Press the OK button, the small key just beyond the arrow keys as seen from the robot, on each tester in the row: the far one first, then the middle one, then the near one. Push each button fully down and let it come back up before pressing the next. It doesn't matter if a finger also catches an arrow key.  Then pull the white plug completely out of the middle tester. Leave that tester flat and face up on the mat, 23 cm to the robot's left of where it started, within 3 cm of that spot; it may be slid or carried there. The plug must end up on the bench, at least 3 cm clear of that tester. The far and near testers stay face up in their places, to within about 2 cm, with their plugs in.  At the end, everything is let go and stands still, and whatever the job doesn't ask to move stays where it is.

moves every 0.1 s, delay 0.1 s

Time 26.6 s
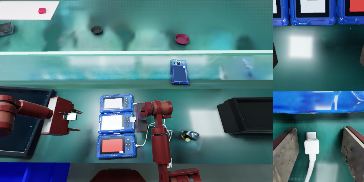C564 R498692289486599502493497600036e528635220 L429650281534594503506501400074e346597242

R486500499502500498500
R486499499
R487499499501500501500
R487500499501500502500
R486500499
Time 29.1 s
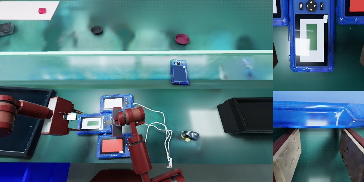C564 R465691287475596513493485599032e515633215 L429650281534594502506501400074e346597242

R487499499
R486499499501500503500
R486499499501500503500
R487499499501500503500
R486499499
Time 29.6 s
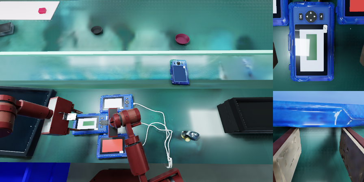C564 R458690287471594516493482598032e514633214 L429650281534594502506501400074e346597242

R486499499501501503500
R486499499501501503500
R487499498500502503500e501500501
R486498499500502503500e501501501
R486499499501501503500
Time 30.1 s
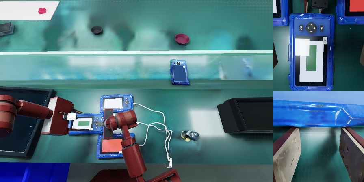C564 R451690286466593517496481598032e512633213 L429650281534594502506501400074e346597242

R487499499501501503500
R487499499501501503500
R486498499501502503500
R486499499500502503500
R486499499500501503500
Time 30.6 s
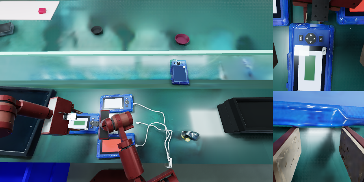C564 R444689286462590519500479598032e511633212 L429650281534594502506501400074e346597242

R488499499501501503500
R489498499501501503500
R495497499
R501494500e506502503
R509481500e509503505
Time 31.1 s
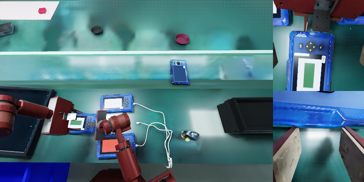C564 R439688285458589520501478598032e510633212 L429650281534594502506501400074e346597242

R515469501
R523463502500500500540
R530460503500501500540
R528467503500501500518
R522475502
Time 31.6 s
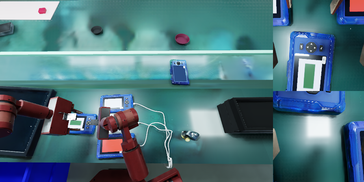C564 R450669286458588521502478598073e514634214 L429650281534594502506501400074e346597242

R512487501
R503496500
hold
hold
hold
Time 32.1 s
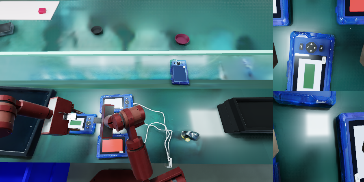C564 R454666286458588521502478598074e516633215 L429650281534594502506501400074e346597242

hold
hold
hold
hold
hold
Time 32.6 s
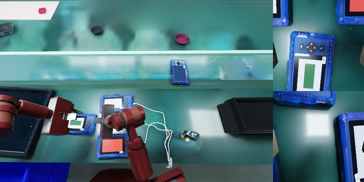C564 R454666286458588521502478598074e516633215 L429650281534594502506501400074e346597242

hold
hold
hold
hold
hold
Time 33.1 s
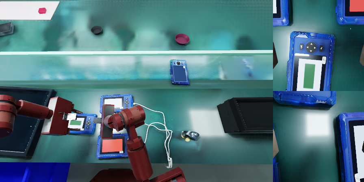C564 R454666286458588521502478598074e516633215 L429650281534594502506501400074e346597242

done
